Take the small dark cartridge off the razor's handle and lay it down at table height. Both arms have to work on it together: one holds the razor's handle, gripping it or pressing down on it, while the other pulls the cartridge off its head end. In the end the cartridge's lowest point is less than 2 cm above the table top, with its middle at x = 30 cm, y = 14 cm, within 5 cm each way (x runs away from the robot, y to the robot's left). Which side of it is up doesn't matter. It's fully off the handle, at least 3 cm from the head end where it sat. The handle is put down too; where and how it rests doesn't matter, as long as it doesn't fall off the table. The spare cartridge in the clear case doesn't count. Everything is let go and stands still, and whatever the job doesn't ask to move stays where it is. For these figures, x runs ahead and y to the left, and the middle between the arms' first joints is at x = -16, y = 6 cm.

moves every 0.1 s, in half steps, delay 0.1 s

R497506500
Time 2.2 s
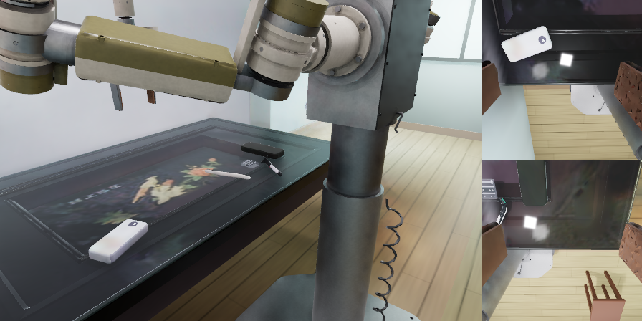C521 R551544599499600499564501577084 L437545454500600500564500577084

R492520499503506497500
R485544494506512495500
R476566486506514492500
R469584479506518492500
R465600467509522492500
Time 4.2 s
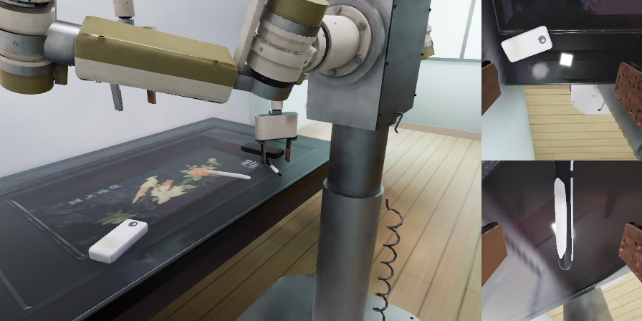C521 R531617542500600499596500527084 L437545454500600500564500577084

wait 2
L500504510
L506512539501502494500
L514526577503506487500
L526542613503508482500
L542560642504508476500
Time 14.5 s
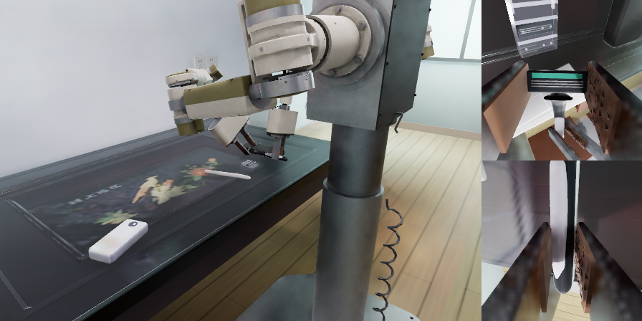C521 R532613539485597479559526576014 L509610555558581513553451569038

L445526431485502526490
L421530407480502535490
L403526398482498544490
L392514400487494550490
L391502411491492549490
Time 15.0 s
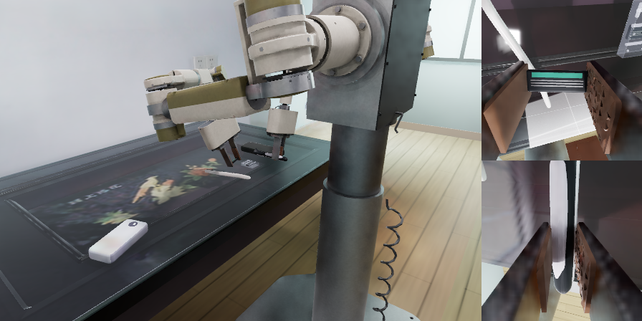C521 R532613539485597479559526576014 L484616530521598500564486576038

L402490425497490544490
L424484446502492534490
L455488467501496520490
L483496488501498507490
hold
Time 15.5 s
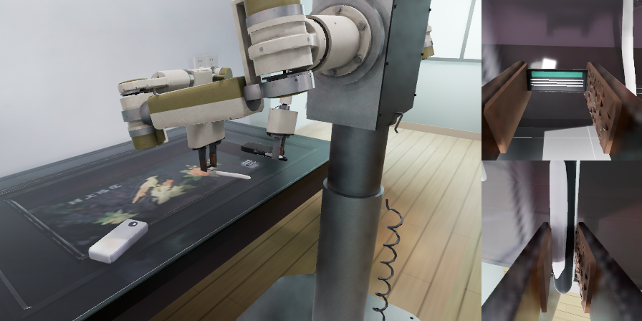C521 R532613539485597479559526576015 L471613520500600500561500579038

hold
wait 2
R506510498506500495490 L500510500
R511520494512500490490 L500520500
R508520488511500491490 L502520499
R507518489509498492490 L502518499
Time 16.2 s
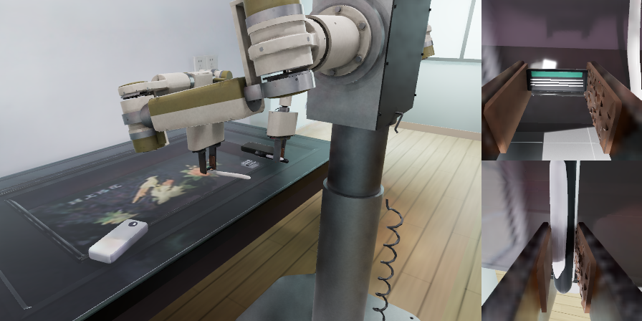C521 R533615538490598485560518578015 L471616520500600500561500579038

R509518492509498492490 L500518500
R506516492509500492490 L500516500
R505514493508500494490 L500514500
R505514493506500495490 L500514500
R505514496506500495490 L500512500
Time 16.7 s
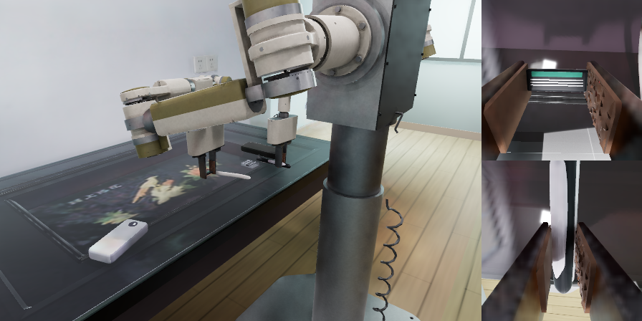C521 R535620537496600493561507579015 L471620520500600500561500579038

R503512497506498495490 L500510500
R502510496505500496490 L500510500
R502510496505500496490 L500510500
R503510497505500496490 L500508500
R502506496 L500506500
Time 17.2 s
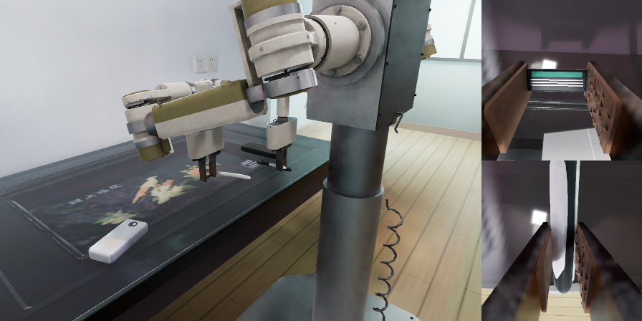C521 R536622537500600498561501579015 L471623520500600500561500579038

R502506496 L500506500
R502506499 L500506500
R502506499 L502506499
R500506500 L500506500
R500506500 L500504500
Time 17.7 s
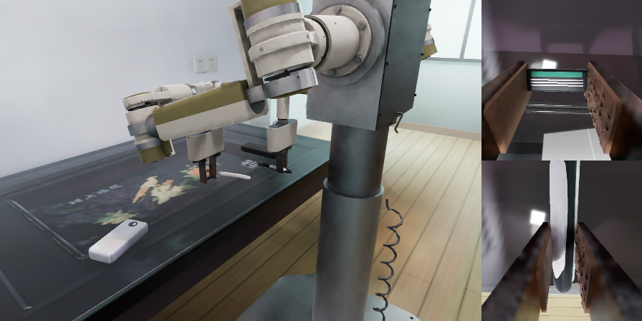C521 R536624536501600499561501579015 L471624519500600500561500579038

R502506499 L500504500
R502506499 L500504500
R500504500 L500504500
R500504500 L500504500
R501506502 L500504500
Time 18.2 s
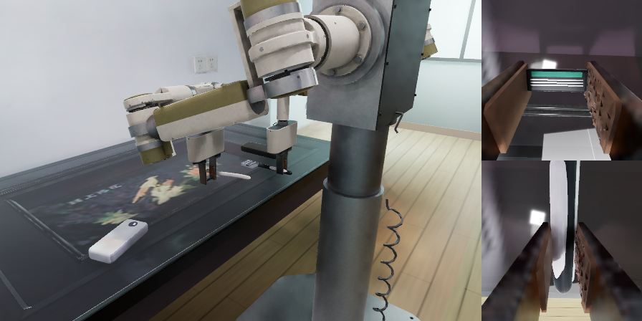C521 R536625536501600499561501579015 L471625519500600500561500579038

R502506499 L500504500
R502504499 L500504500
R500504500 L500506500
R500504500 L500504500
hold
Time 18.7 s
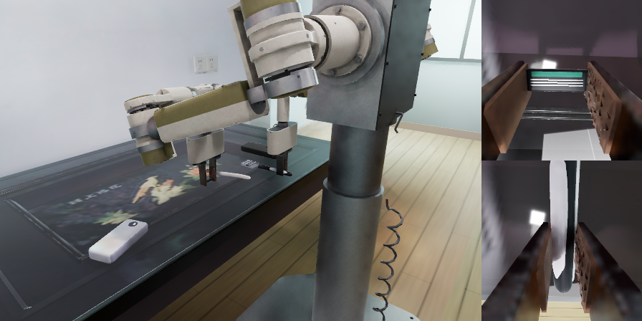C521 R536626536501600499561501579015 L471626519500600500561500579038

hold
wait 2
R500502500502500499519 L501500502500500500518
R500500500502498499519 L500502500500500500518
R500500500500500500509 L500500500500500500513
hold
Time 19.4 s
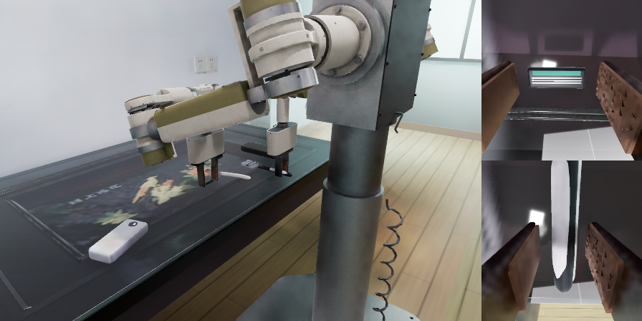C521 R536626536501600499561500579033 L471626520500600500561500579056

hold
hold
R500484500 L500484500
R500468500 L500468500
R497446500 L498446501
R498428501 L498430501
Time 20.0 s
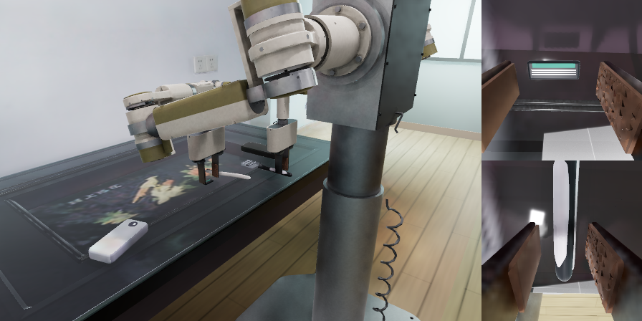C521 R536620536501600499561500579033 L471620520501600500561499579056

R497422503 L498422501
R495422504 L498422501
R495454504 L498454501
R495486504 L498488501
hold
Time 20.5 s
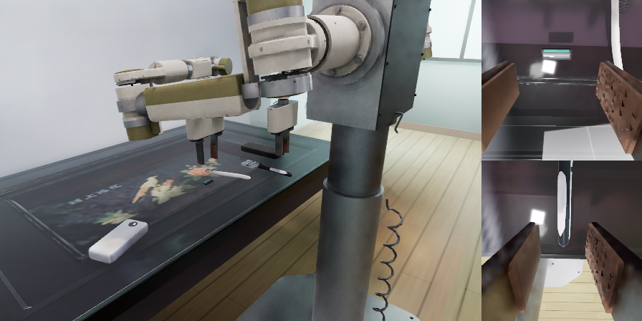C521 R536606536501600499561500579033 L471606520500600501561499579056

hold
hold
hold
hold
hold
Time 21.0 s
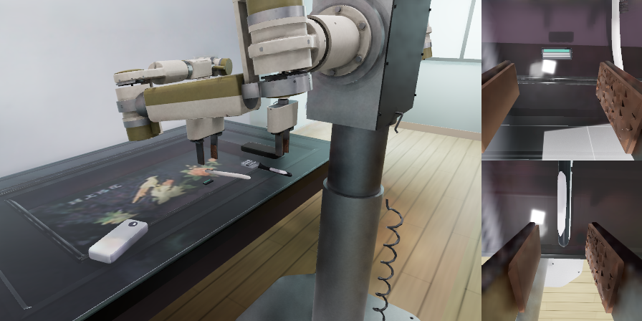C521 R536606536501600499561500579033 L471606520500600501561499579056

hold
hold
hold
hold
hold
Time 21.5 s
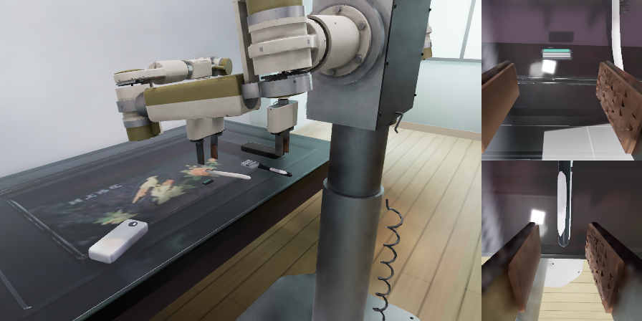C521 R536606536501600499561500579033 L471607520500600501561499579056

hold
hold
hold
hold
hold
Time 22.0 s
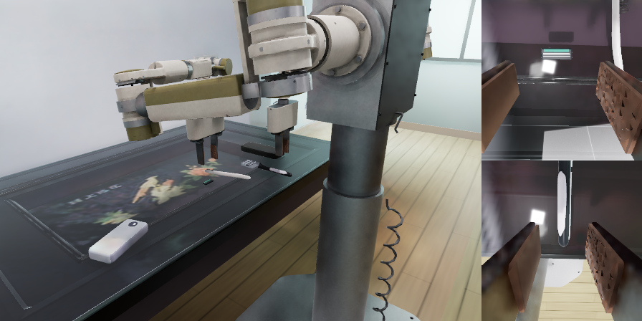C521 R536606536501600499561500579033 L471607520500600501561499579056

done
